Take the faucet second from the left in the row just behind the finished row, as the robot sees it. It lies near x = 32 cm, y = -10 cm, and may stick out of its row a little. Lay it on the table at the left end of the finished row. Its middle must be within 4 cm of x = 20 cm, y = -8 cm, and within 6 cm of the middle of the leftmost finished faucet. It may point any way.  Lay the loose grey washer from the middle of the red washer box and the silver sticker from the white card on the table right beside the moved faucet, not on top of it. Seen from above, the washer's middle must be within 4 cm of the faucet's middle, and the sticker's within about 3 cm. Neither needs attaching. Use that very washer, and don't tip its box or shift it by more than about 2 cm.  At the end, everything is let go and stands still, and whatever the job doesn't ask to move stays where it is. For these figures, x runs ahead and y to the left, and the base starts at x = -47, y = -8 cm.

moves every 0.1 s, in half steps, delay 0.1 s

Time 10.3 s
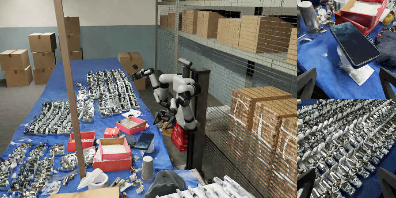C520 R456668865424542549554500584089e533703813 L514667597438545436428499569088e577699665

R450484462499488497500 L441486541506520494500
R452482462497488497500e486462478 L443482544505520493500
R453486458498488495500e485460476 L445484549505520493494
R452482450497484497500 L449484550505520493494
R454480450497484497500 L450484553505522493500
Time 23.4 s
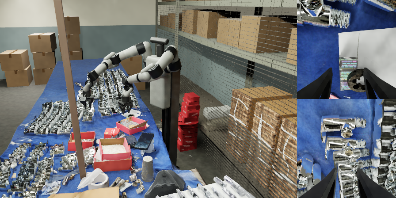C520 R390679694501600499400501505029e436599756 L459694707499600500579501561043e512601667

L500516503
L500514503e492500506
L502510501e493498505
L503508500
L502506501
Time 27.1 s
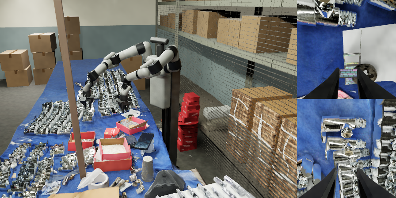C520 R390679694501600499400501505029e436599756 L454690704500600501582499558024e511594670

L453490475499510502500
L441494473499514502500
L451492474497510500500
L450492478499510502500
L440498474499514502500
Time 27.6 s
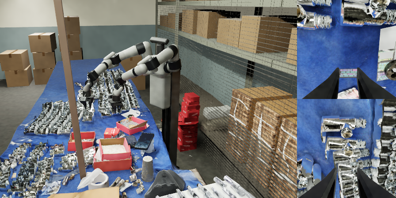C520 R390679694501600499400501505029e436599756 L442688697500600501587500550024e507590674

L450498472499510502500
L454502476500512500500
L450506478500514500500
L450504478499510502500
L471518494
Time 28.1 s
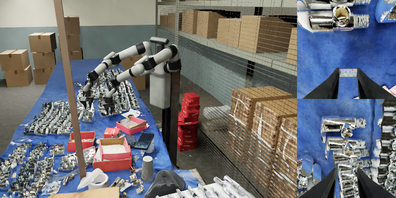C520 R390679694501600499400501505029e436599756 L429689689499600500592501540024e502592678

L483526501e490530502
L488528505502504501500
L489522504
L489514504
L490510502
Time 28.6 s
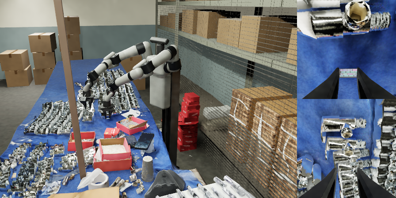C520 R390679694501600499400501505029e436599756 L426696687500600499593500537024e500597679

L492508503
L493508502
L495510503
L495506503
L493502502
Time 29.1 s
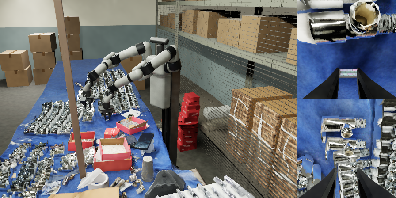C520 R390679694501600499400501505029e436599756 L426698688500600500593500537024e499600680

L493502502
L493500502499500502514
L493498502499500502508
L495498503
L496496502
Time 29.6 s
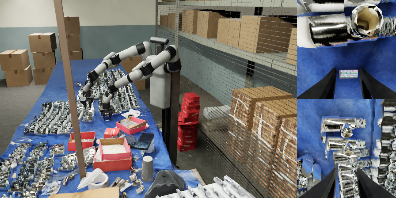C520 R390679694501600499400501505029e436599756 L425699688500600500593500537033e498600680

L494496500
L494498500
L497498500
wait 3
L500486500
L500474500
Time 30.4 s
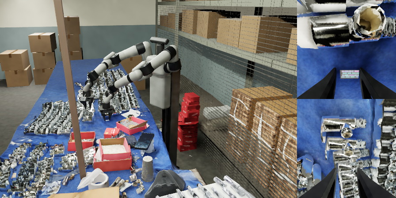C520 R390679694501600499400501505029e436599756 L425699688499600499593501537032e498599680

L502434501
L503396497
L514382481
L533392468500496500500
L554430457501494498500
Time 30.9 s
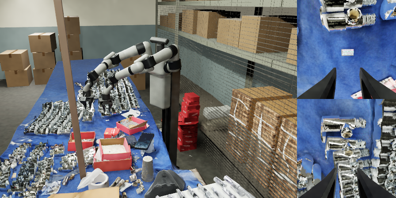C520 R390679694501600499400501505029e436599756 L427681688499600499593501536032e503588678

L559456453501492498500
L561468457501494498500
L539482473e540484479
L538486472503496500494e541488477
L553490466503496500494
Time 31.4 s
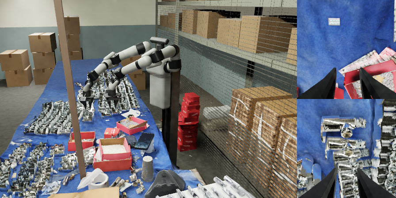C520 R390679694501600499400501505029e436599756 L439672678500600499592501540031e515578673

L565486459501494498500
L542488467
L541492472
L552494471503498500500
L568494458501494498500
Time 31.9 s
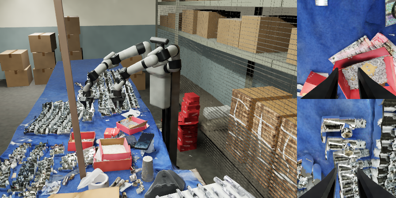C520 R390679694501600499400501505029e436599756 L448670672500600500591500542026e524575669

L542494467501494498500
L539498476
L551504472503498500500
L569508457501494498500
L542502467
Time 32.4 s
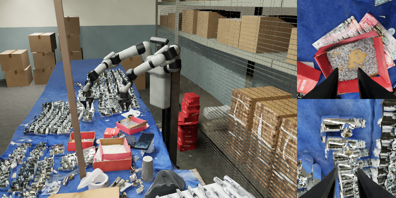C520 R390679694501600499400501505029e436599756 L463671663501600502589498545026e535573667

L528520480500498500494e523512488
L529540482500500500494e517522483
L543554481
L529534488
L511528496
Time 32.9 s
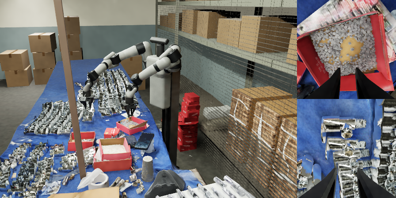C520 R390679694501600499400501505029e436599756 L471679657502600501588498547020e541576664

L500530500
L501532498
L502530501
L503524500
L503518500
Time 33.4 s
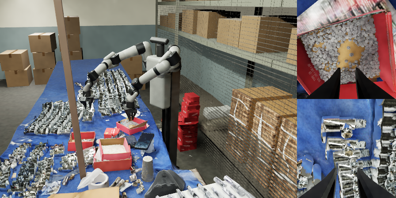C520 R390679694501600499400501505029e436599756 L471685657501600501588498547020e540580663

L503516500
L501516498
L501516498
L503516500
L503510500
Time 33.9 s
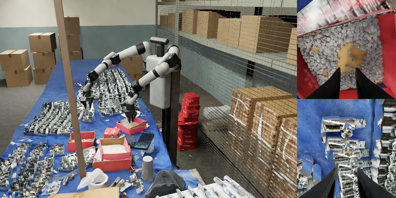C520 R390679694501600499400501505029e436599756 L471689657501600501588498547020e539582662

L503504500
hold
hold
L504506498500498500500
L507510498
L508510499
